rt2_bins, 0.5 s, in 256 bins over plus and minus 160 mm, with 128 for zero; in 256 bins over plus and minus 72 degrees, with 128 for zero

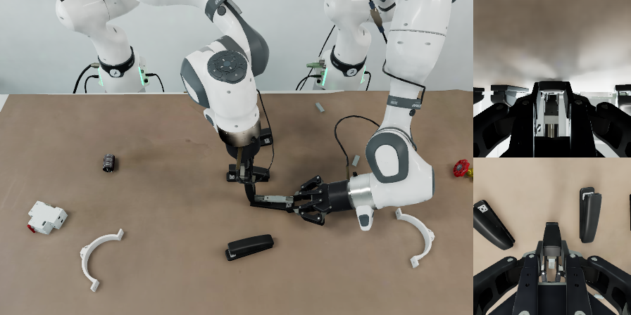R 555 20 134, 2 13 -99, -99 14 0, 27. L 574 138 17, -13 -84 -53, 99 -15 -1, 29. Camera 1038 -34 891, -58 3 -81, 3 100 2

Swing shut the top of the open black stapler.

0 135 174 109 128 128 128 254 128 128 128 128 128 128 255
